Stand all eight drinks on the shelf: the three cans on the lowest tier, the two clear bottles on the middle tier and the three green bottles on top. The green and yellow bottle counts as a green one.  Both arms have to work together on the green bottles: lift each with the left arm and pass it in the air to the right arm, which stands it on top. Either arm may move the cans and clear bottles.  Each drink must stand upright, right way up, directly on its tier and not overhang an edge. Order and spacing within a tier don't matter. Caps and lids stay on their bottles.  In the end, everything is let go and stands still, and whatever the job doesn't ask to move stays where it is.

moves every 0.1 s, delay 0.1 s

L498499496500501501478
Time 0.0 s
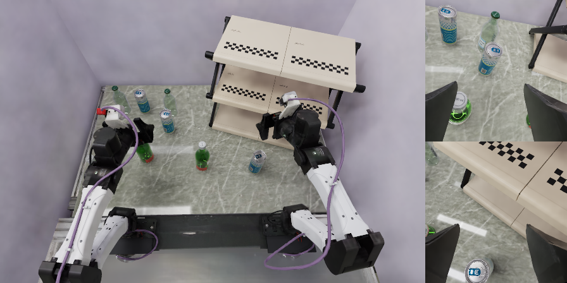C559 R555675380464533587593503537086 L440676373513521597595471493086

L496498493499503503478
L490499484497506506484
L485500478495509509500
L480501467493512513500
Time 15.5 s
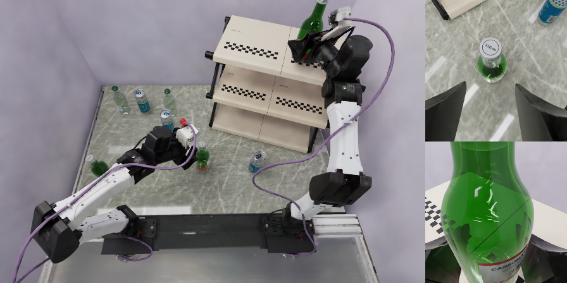C559 R570617418460490591592501540060 L487695357566550556565499424064

R499492495509502498490
R498495492504501499490
R498503493498500500490
R499502493498499500525
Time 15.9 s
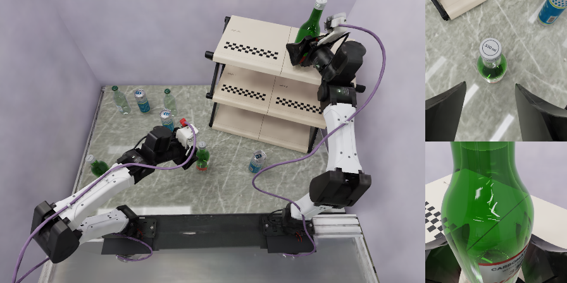C559 R571619419462488592592500539060 L487694357566550556565499424064

R499501493498499500525
R498501493498499500525
R498501494
R501504491
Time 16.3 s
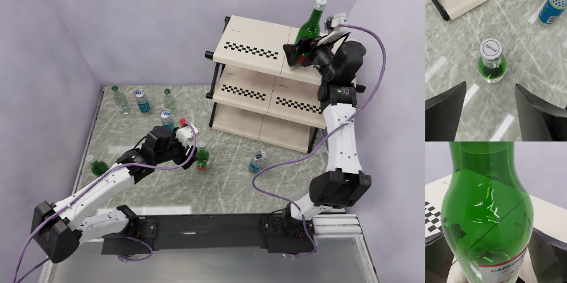C559 R571619419462488592592500539085 L487694357566550556565499424064

R505506488498500499500
R507506478497499500500
R509506470496498500500
R512503463495498500500
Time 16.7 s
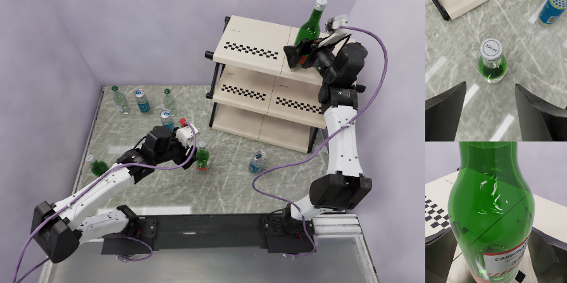C559 R571619416461488591592500539085 L487694357566550556565499424064

R513501460495498501500
R510503464495498502500
R507507469494497502500
R504511479493497503500
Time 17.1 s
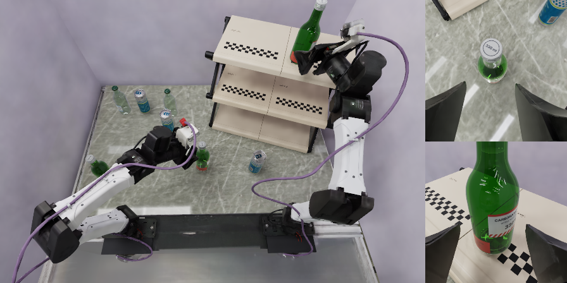C559 R576614405462486591592498538085 L487694357566550556565499424064

R503514486492497503500
R501512492494498502500
R499507495496499501500
R499506496496499501500
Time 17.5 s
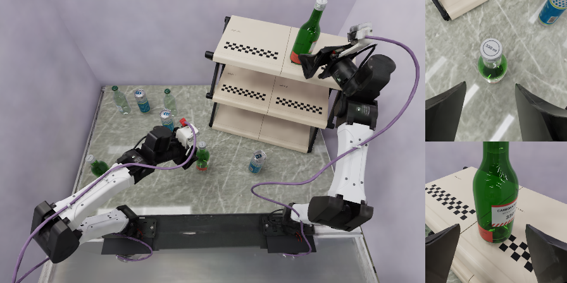C559 R578613400461487591592498539085 L487694357566550556565499424064

R499506497496500501500
R500506497496500501500
R499505497497500501500
R501504497
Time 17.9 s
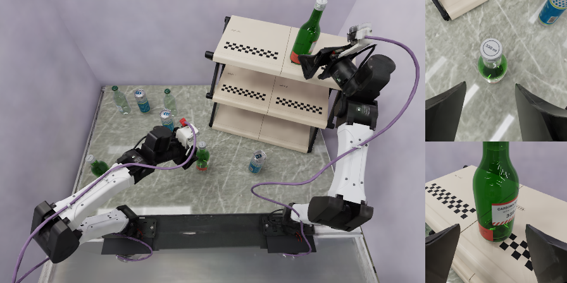C559 R577614400461488591592499539085 L487694357566550556565499424064

R501503497
R501503497
R501503497
R501503497
R501503497
R500503497
R499502497
R499501498
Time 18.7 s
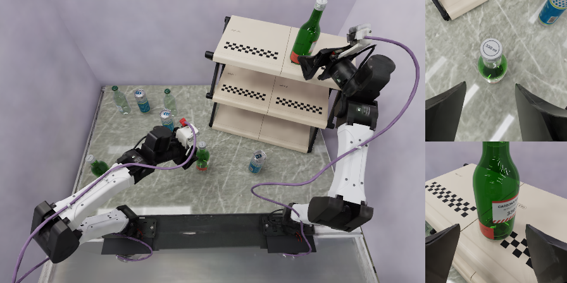C559 R577615400461489591592500539085 L487694357566550556565499424064

hold
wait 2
L505501504501500499500
L509502508
L517507515
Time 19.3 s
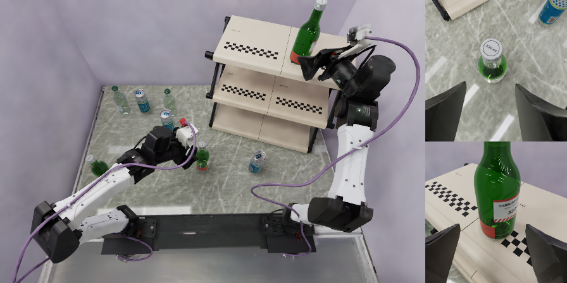C559 R577615400461489591592500539085 L487694357566550556565499424064

L524512520502499499500
L527512521502499498500
L528509522503499497500
L525505521504499497500
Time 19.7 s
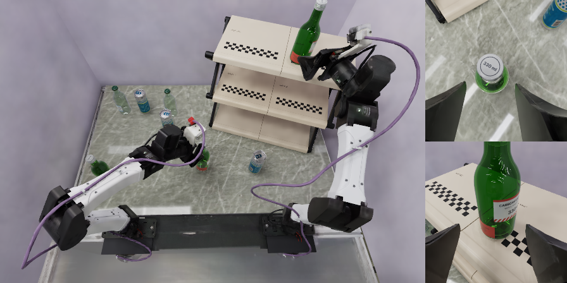C559 R577615399461489591592500539085 L493700362565552555565499424064

L523503521504499497500
L518501515504500497500
L514500511503500497500
L507500505502500498460
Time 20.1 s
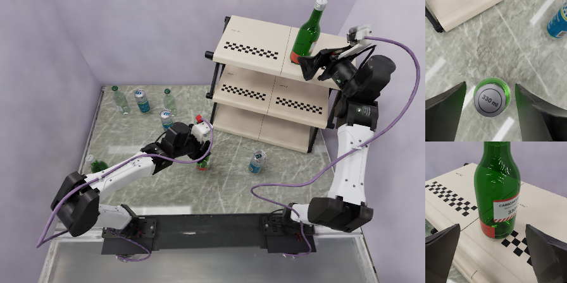C559 R577615399461489591592500539085 L498703367565551556566499425064

L503501500501501500460
L502501499500501500460
L501501499500501500471
R497506496499498501500 L501501499500501500471
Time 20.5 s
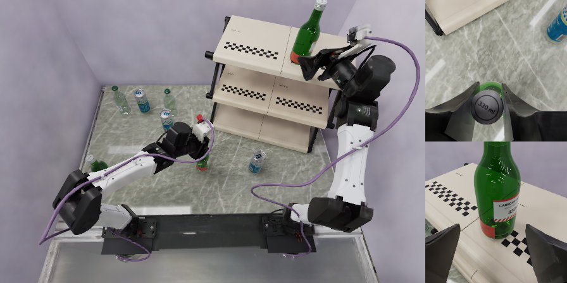C559 R577615399461489591592500539085 L499703368566550557566499425029

R495511492498497501500 L501501499500501500471
R487515478499494501500 L501501499
R481514467501492501500 L502500499
R470518454503489501500 L507488504504501497490
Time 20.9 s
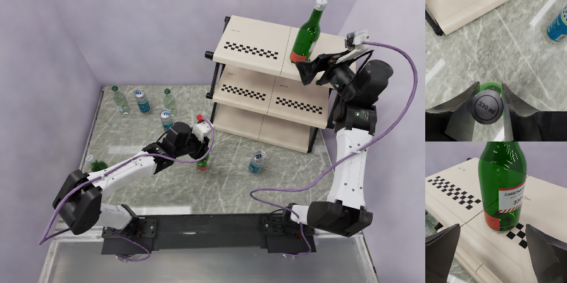C559 R576618397460491591592502540085 L499703368566550557566499425029

R461518447505487500500 L512476510508500493490
R455525449506485500500 L513461511510500491490
R451531455505484500500 L515446513513500489490
R453540464504484500500 L517428510513502488490
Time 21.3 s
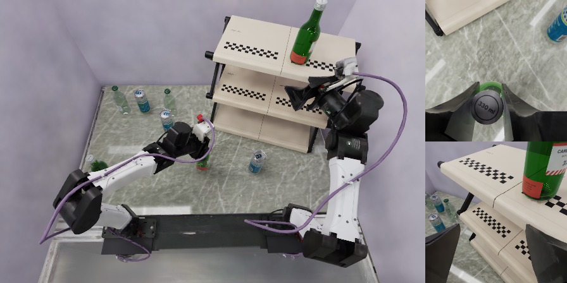C559 R565627379450490586586503551085 L500703368565550557566499425029

R457546471503486501500 L519411508515504487490
R460550473504486501500 L528400500514511487490
R463550474505487501500 L535397490513517489490
R466549473506488502500 L539400479511522491490
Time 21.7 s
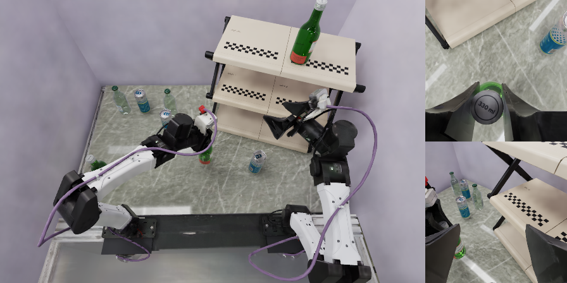C559 R550645366435490575575504566085 L503689370568546557565500424029

R467547472507488502500 L542406470510525493490
R468547472507488503500 L539422467508524494490
R468548473506488503500 L533433466507522496490
R470544475507490503500 L526443471506518496490
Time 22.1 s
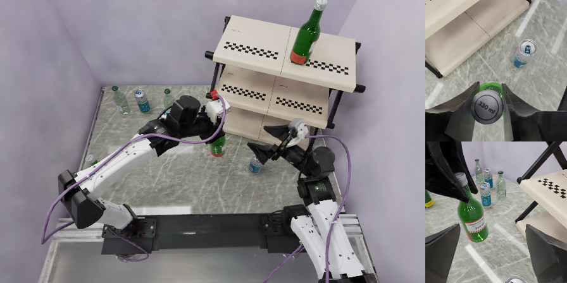C559 R540661356425488565565503576085 L513668364578542547551501414029

R471539477507491503500 L521447476506516495490
R473530485507493502500 L515452483507512494490
R476524492507496502500 L512455488508510493490
R476504505508500502500 L509460491509507492490
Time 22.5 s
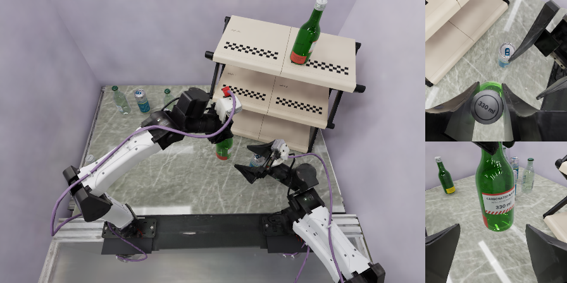C559 R529679345416487552552504585085 L520660357582545535539500408029

R475489515509502503500 L508462494509506491490
R472478524509504503500 L507462495509506490490
R470470528510505505500 L507461497509505490490
R470461527512505506500 L507458498509505489490
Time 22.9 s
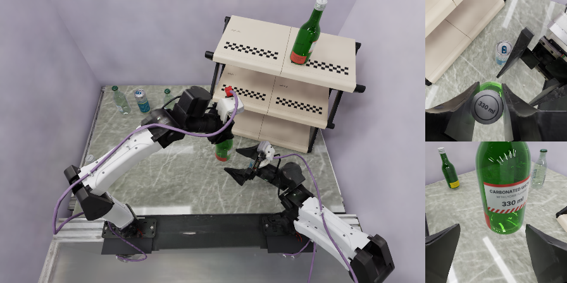C559 R520686346413490548548505588085 L520659356582547533537500407029

R472456525514505508500 L508457498510505489490
R476458522513504508500 L507458498510505489490
R478461519512503507500 L508458498510505489490
R483463515511503506500 L508459498509505489490
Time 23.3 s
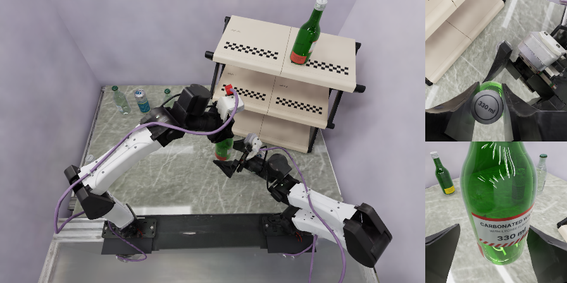C559 R510684353414490550549504587085 L520657356582547533537500407029

R487466512510503506500 L508460498509505489490
R493471507509502505460 L507460498509505489490
R496474506507502504460 L507460498509505489490
R497476503506501503460 L507459498509504489490
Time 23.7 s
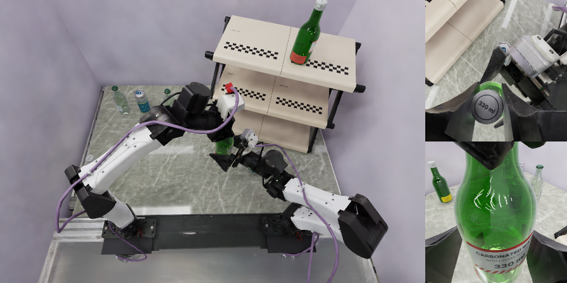C559 R507680356415487551551503586068 L520656355582548532537499407029

R496475500506499502460 L507458500510504489490
R496475500506499502460 L507458500510504488490
R496475499506499502460 L507458500510504488490
R496473499507499503490 L505469499507503492490
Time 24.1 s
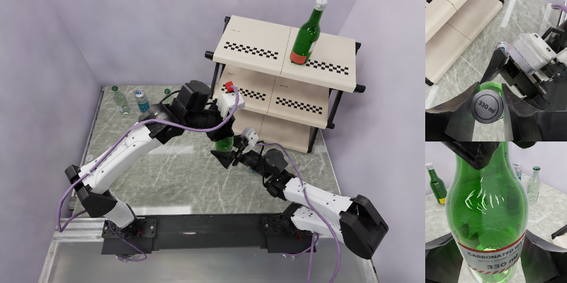C559 R507679356416486552552503585062 L520654355582548532536500407029

R496469499508499504490 L503479498505503495490
R496469499508498505490 L501487498503502498490
R497468498508498505490 L498494499501500500490
R497468498508498506490 L498494499
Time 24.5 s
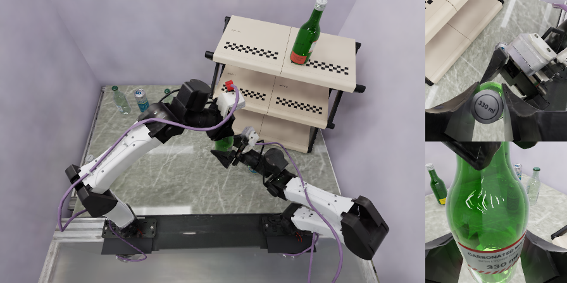C559 R507678356415487552552502585062 L520653355582548531536499407029

R497467499508499506490 L498493499
R498466500509499507490 L498491499
R498465500509500507490 L498490499502501498490
R498465500509500507490 L498490498502501498490
R498465500509500507490 L498490498502501499490
R498465500509500507490 L499490498503501499490
R498465501509500507490 L499490498503501498490
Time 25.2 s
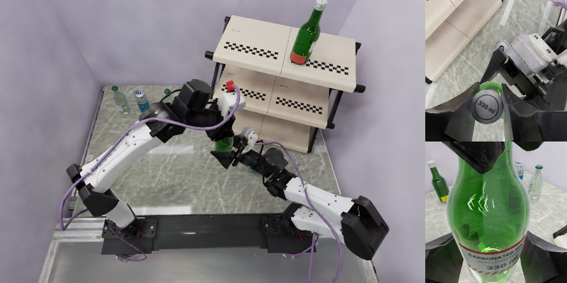C559 R507679356415488551551503586061 L520654355581550531537498407029

R498466501509500507490 L498491499503501498490
R499467501509500507490 L499492499503501498490
R499468501509500507490 L499492499503501498490
R499467501509500507490 L499492498503501498490
R499468501508500507490 L499492499503501498490
R499467500509500507490 L499492499503501498490
R499468500509500507490 L499492499503501498490
R499468501509500507490 L499492499503501498490
R499467501509500507490 L499492499503501498490
R499467501509500507490 L499492499503501498490
R499467500509500507490 L499492499503501498490
R500500500500500500490 L500500500500500500490
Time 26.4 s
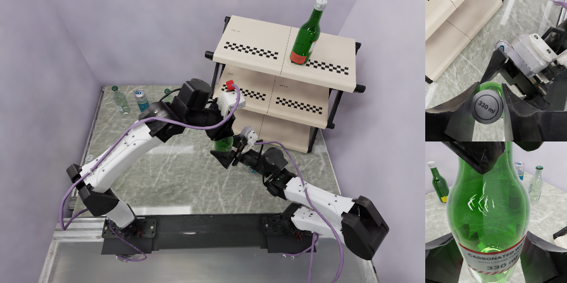C559 R507678356415488551551502586061 L519653355581550531537499407029

R500500500 L500500500
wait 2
R500493500502500502490 L500500500500500500527
R500487500504500503490 L500501500500500500527
R500478500506500506490 L500501500500500500526
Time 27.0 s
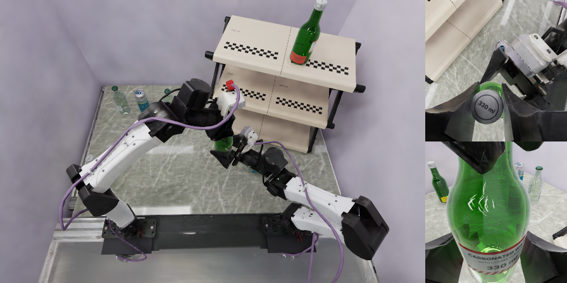C559 R507678356415488551551502586061 L519653355581549531537499407030

R500462501511500510490 L499503499
R500448501515501514490 L498505499
R500439501517501517490 L498507499498500503500
R500438501518501517490 L492502497498500502500
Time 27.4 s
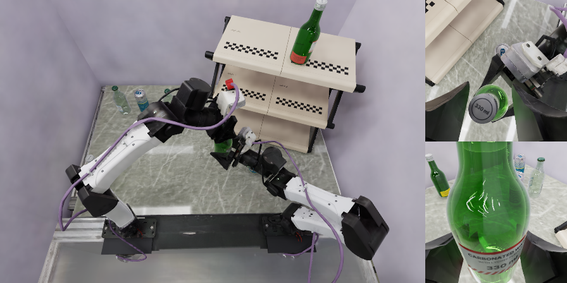C559 R507681356414492551551503586061 L520652355582547532537500407055

R500438501518501517490 L486498495
R505443501516500515490 L476492490498500502500
R511449501515500513490 L467488485
R521453502514500511490 L459487484498501502500
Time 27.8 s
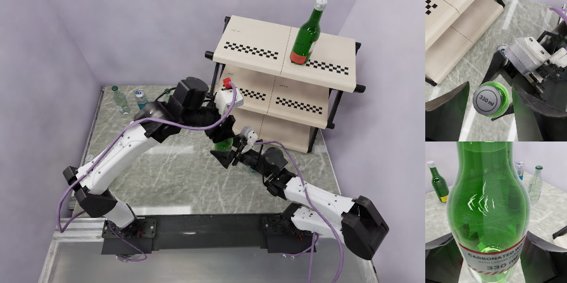C559 R507678356415488551551502586061 L517649354582546533537501407055

R530455502514500510490 L457490483497501503500
R529444505514500509490 L450508487494497506500
R522438507513500508490 L445525491491494509500
R513431515509500505490 L435538496489490510508
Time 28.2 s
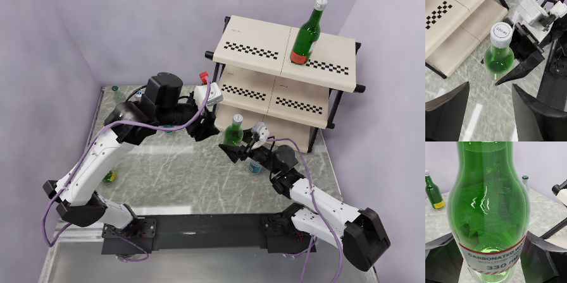C559 R515672360417482553554499584061 L504641352583542537540504408055

R510420523508502504490 L429544498488487510508
R510409529509505504490 L428544500488485509506
R511409533509508504490 L429542500489485508500
R511414534507509503490 L431543500488485507500
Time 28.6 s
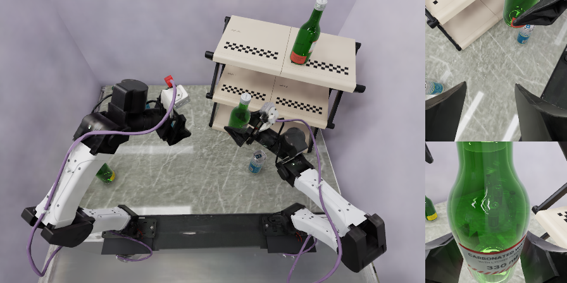C559 R518653368420480556558497582061 L481646353573547550555503417063

R512417535506511503490 L432545500487485506500
R514419536506512502490 L434549496486484506500
R515418535506513503490 L436551491485483505500
R516419534507514503490 L439552484485482503500
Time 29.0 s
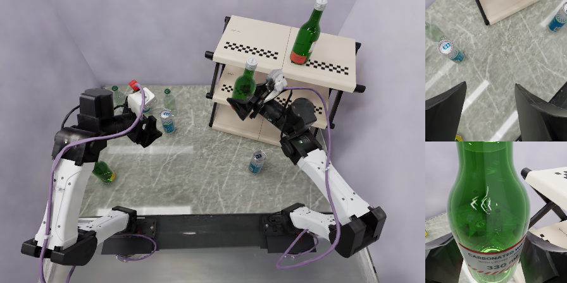C559 R520635377423480561563497578061 L460652356559550564571505430063

R517420533507515503490 L441551479486481501500
R519426535508515502490 L447549475486482499500
R521430537508516502490 L453547474487484498500
R524440547507517502490 L459544474488486496500
